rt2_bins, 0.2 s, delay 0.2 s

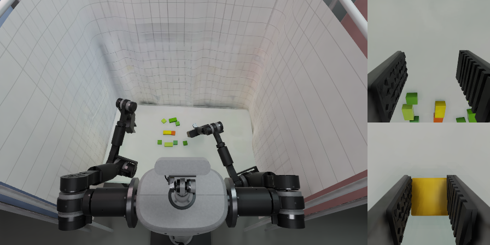R 580 -93 23, 47 21 -86, 41 -91 0, 27. L 548 313 116, 1 -9 -100, 100 0 1, 41. Camera -172 7 1357, 53 -2 -85, 0 -100 2

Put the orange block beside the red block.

0 128 128 132 128 128 128 199 128 128 128 128 128 128 124
